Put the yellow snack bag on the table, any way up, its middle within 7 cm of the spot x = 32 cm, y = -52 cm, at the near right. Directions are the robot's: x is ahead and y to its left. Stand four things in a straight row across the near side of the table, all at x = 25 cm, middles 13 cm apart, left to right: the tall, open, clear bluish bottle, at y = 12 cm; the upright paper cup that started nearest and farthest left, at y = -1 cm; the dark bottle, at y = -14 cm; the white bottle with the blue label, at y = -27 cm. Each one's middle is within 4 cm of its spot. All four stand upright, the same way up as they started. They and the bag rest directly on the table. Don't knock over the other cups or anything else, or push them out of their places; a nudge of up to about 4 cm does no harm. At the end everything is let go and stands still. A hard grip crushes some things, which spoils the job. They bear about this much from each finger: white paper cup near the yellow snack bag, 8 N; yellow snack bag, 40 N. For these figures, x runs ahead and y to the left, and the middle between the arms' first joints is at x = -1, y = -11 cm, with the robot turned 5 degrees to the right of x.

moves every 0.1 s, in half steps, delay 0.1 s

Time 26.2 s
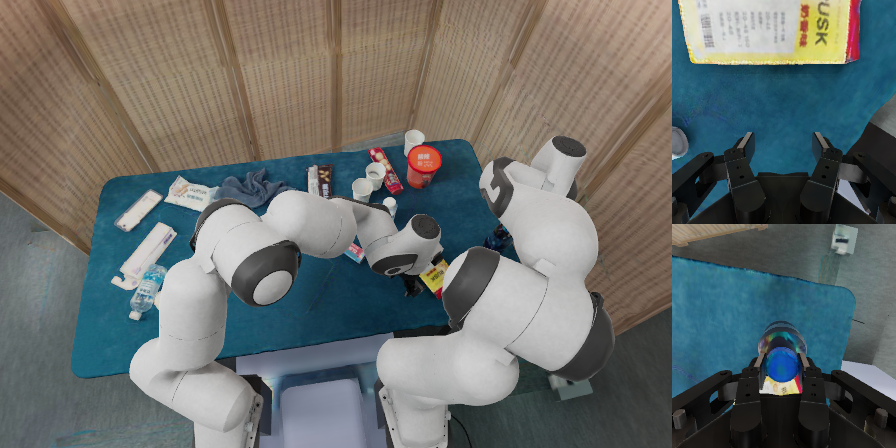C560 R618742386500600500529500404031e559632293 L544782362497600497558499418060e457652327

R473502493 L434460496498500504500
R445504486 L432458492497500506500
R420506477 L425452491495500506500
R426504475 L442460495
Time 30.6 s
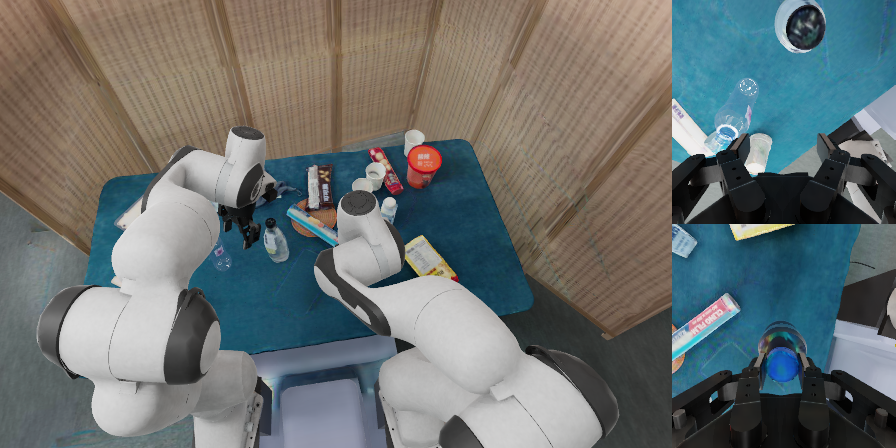C560 R511749358504600501530500405031e554637258 L430740380476594474572499431070e430632288

R416510480497502510490 L428494562493502509500
R414514482497502510490 L424494564493502509500
R404518479497502510490 L414492569493502511500
R421516483495502507490 L431494560493502509500
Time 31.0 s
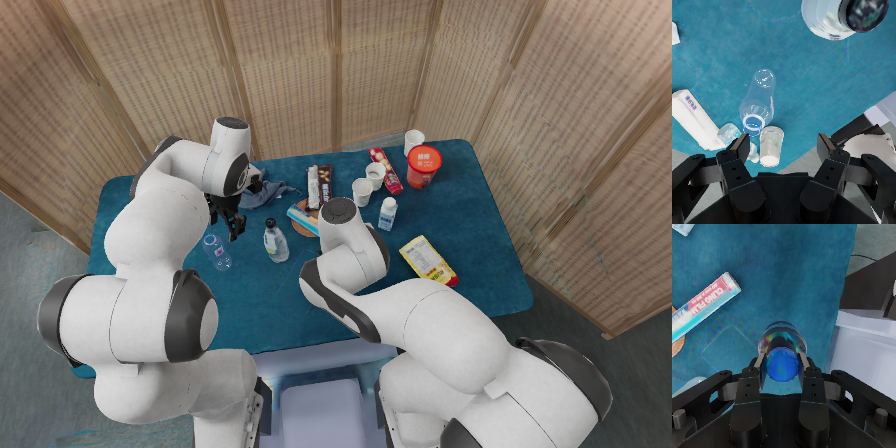C560 R501750355503600502530501405031e553637260 L420739385475593471574499432070e428632293

R424526481495502507490 L454498549495502507500
R428532482495502507490 L476500537495504507500
R439530485495502507490 L486500531497504508500
R451538486495502507490 L489498529497506508500
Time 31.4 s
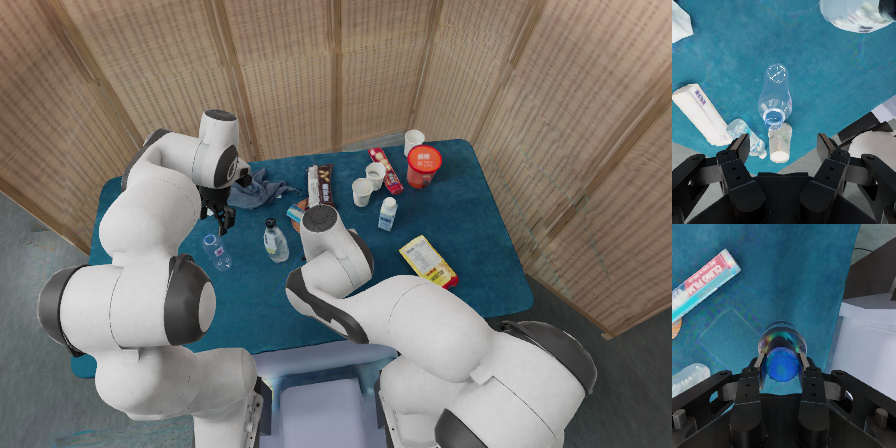C560 R492753353503600503530501405031e550635265 L414739389475592470575498433070e427633298

R463538490495502507490 L489498527497506508500
R469540492495504507490 L493500525497504506500
R475532491495504507490 L498502520
R481530492495504507490 L501504512
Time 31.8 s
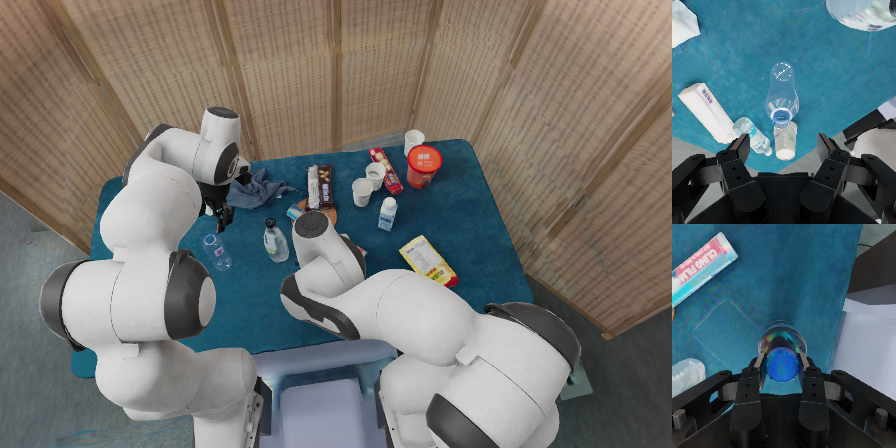C560 R488758353503600502531501405031e548634271 L413738391472591470573500432070e426633300

R485526492495504507490 L500502504
R487524494497504506490
R487524492497504506490 L501496494
R489522493497504506490 L501496494
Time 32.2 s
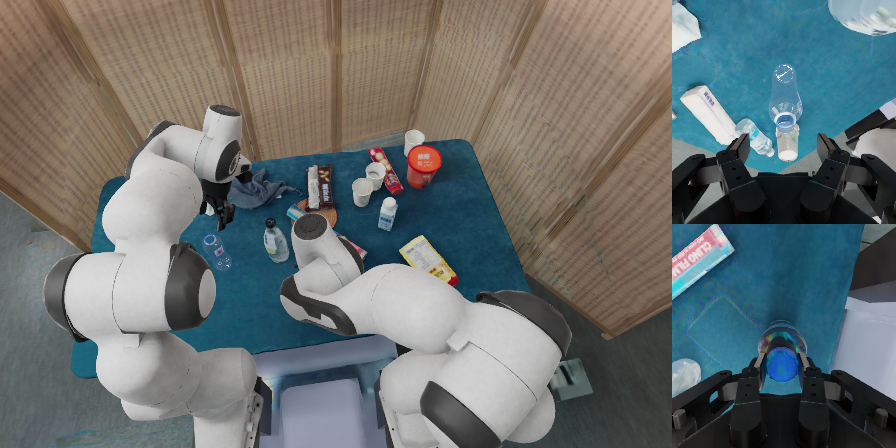C560 R487761353502600501531500405031e546633274 L413739393472591469573499431070e426633303

R491516493499504506490 L501496494
R493512495499504506490 L501496494
R494508495499504506490 L501496494
R497506494499504506490 L501496494
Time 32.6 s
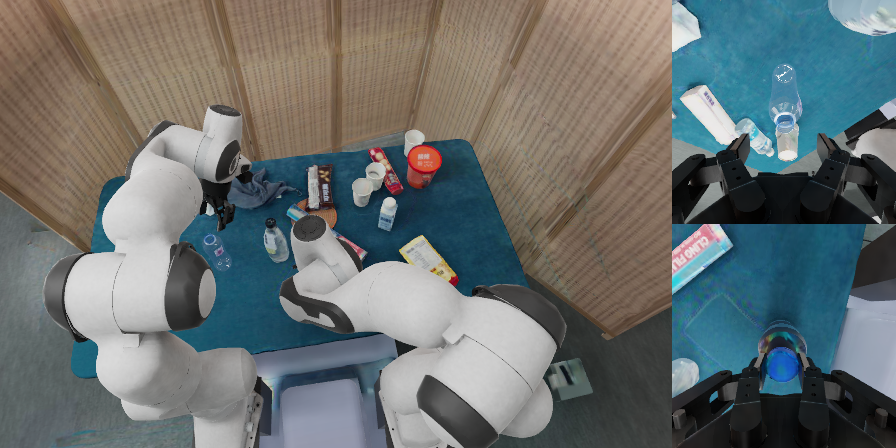C560 R486762353502600501531500405031e545633276 L413739393471591469573499432070e426633303

R497506494 L499496494
R497506494 L499496494
R499510494 L499498494
R499512494 L499500494
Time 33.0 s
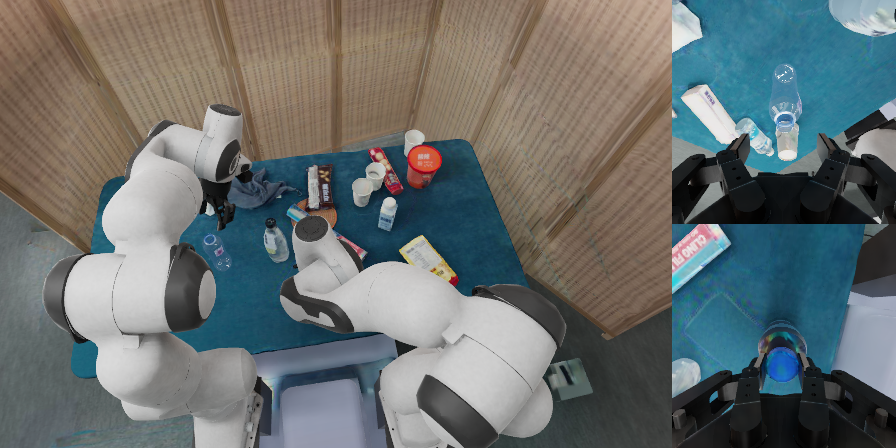C560 R486763352500600501529500404031e545633276 L413739393471591469573500432070e426633302

R498510496 L498502496
R498506496 L500504496
R498502498498498500534
R496500498498498500534
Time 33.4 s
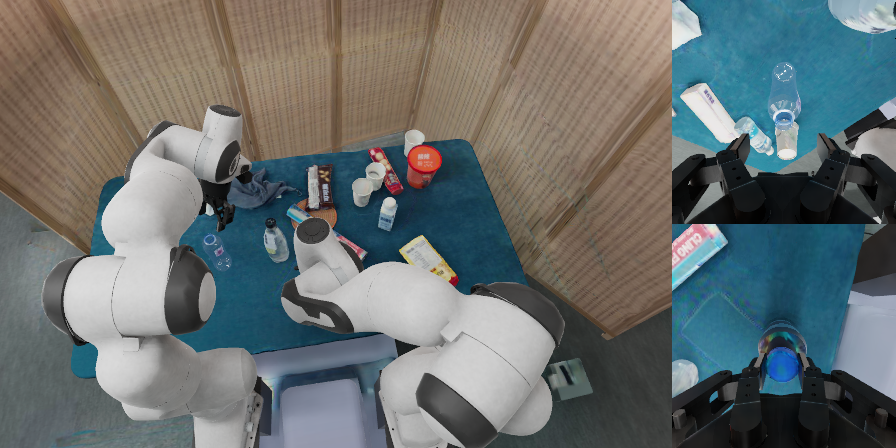C560 R486764352500600501528501404031e545632277 L413739392471591469573500432070e426633301

R496500498498498500534
R496500498498498500526
R498500498498498500514 L500500504
L500500504
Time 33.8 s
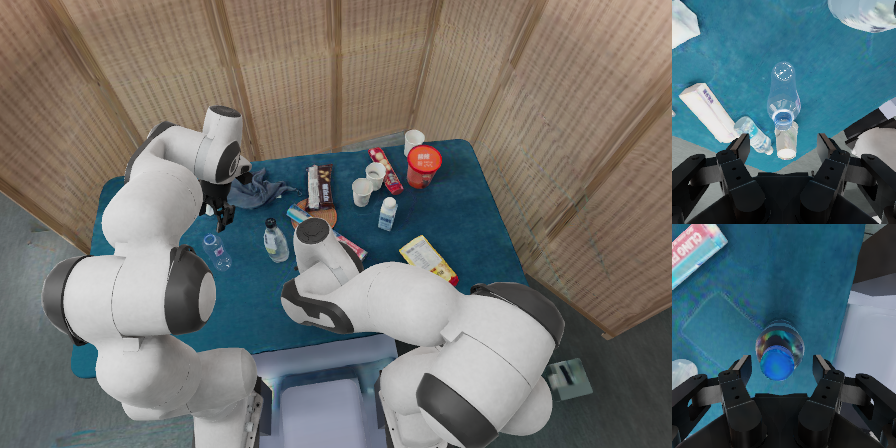C560 R486764352500600501529501404064e545632277 L413739392471590469573500432070e426633301

L500500504
hold
hold
hold
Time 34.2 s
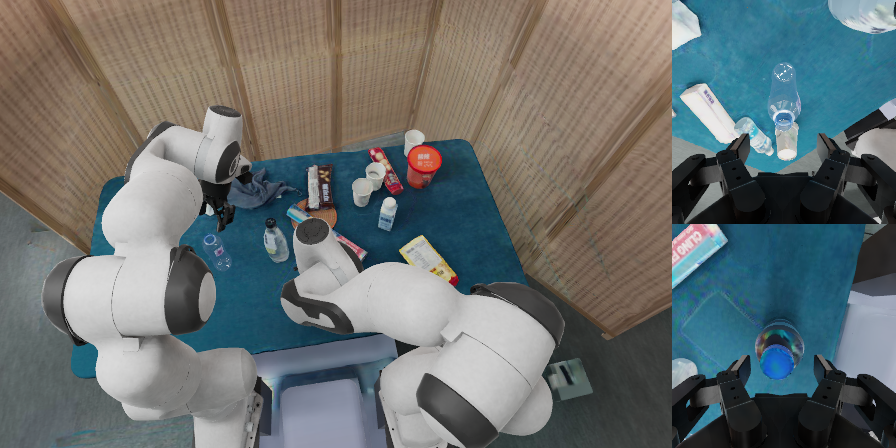C560 R486764352500600501529501404065e545632277 L413739392471591469573500432070e426633301

hold
hold
hold
hold
hold
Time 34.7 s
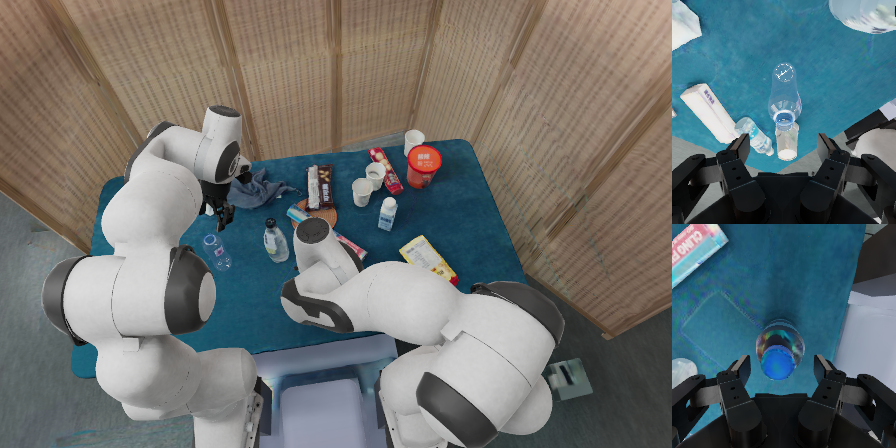C560 R486764352500600500529500404065e545632277 L413739392471591469573500432070e426633301

hold
hold
hold
R502470502500498500500 L496518496
R502440504500496502500 L491536489
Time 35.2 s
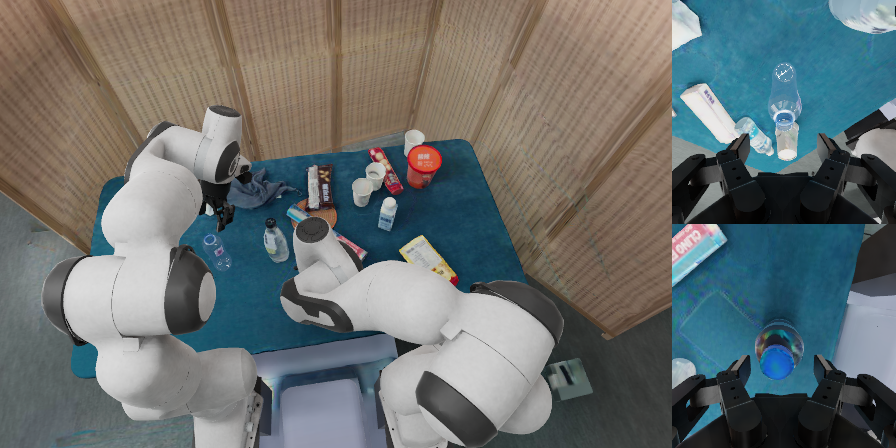C560 R486764352500600499529499404065e545632277 L413739392471591469573500432070e426633301

R503430506 L490542485
R521428527501492506500 L486550482
R541438543501486506500 L484550482
R558448557499484508500 L484550484
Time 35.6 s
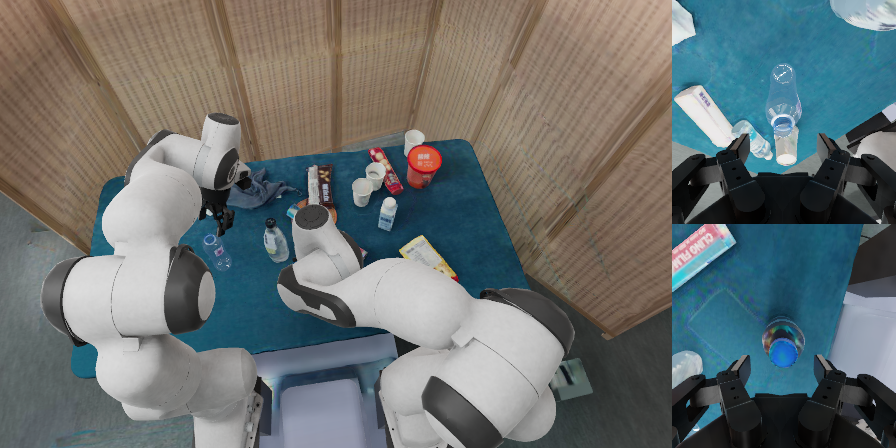C560 R486756354499600497533497406065e547633275 L412744390472591470573500432070e426633301

R551464548499488506500 L485538488
R556476555500488504500 L487534492
R559484561500484504500 L487532494
R564490570500482504500 L486534496
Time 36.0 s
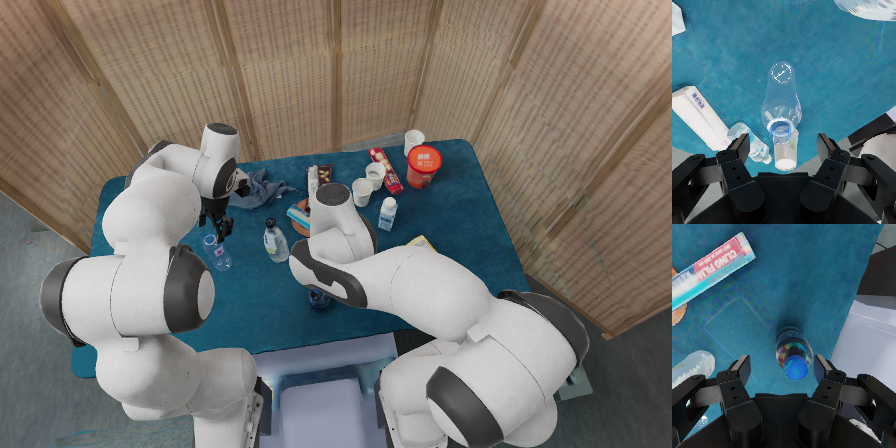C560 R493751362494600494540497408065e550633275 L410748388472591470573500432070e426633301

R555494563500486502500 L486530496
R557500567498486500500 L486532496
R558502571496484500500 L486532498
R565502580496480500500 L486534498
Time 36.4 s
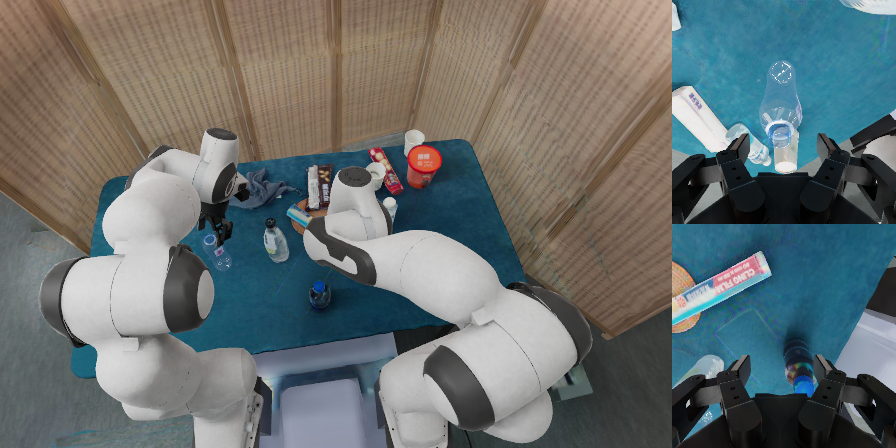C560 R500750370489599493547499412065e550632279 L410751387472591470573500431070e425633301

R556502569496484498500 L488530501
R558504571496484498500 L490526501
R560504571496482498500 L490520503
R565502578496480500500 L491516505
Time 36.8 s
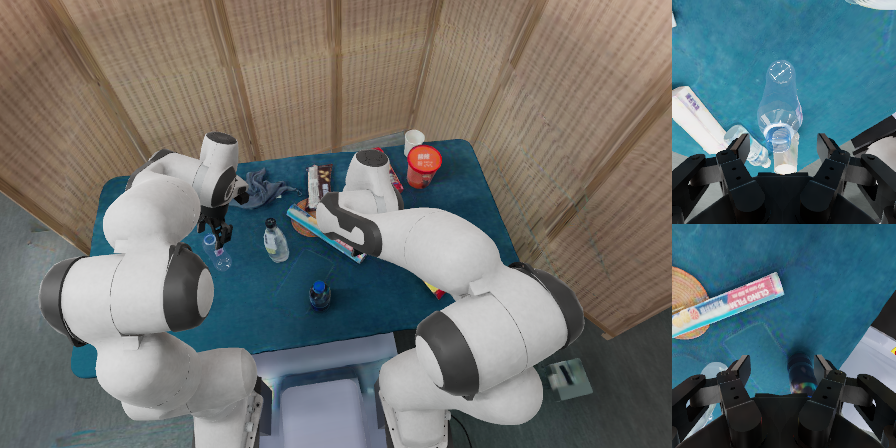C560 R507750380486598489554498416065e549632287 L409753386472591470573500431070e425633302

R557500565498484498500 L491514505
R560500569498484498500 L491514505
R560500571496482500500 L491514505
R566500576496480500500 L495512506
